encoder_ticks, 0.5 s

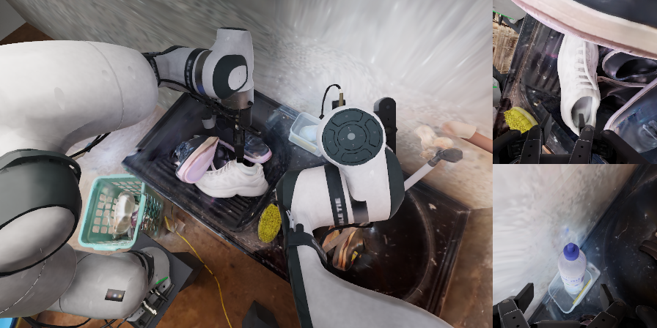R joints -1 -5 22 -128 -27 153 99, 608 -44 1038, 58 -3 -82, -70 -54 -47, 89. L joints 23 11 -25 -117 -14 103 -120, 458 170 901, -41 -29 -86, 72 47 -50, 42. Camera 229 6 1572, 30 18 -94, 54 -84 1
2032,1994,2299,595,1741,3794,3176,89,2312,2173,1768,712,1893,3214,678,42

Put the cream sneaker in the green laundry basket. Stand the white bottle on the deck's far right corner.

2021,2099,2308,657,1584,3782,3335,89,2302,2184,1758,640,1890,3301,679,42
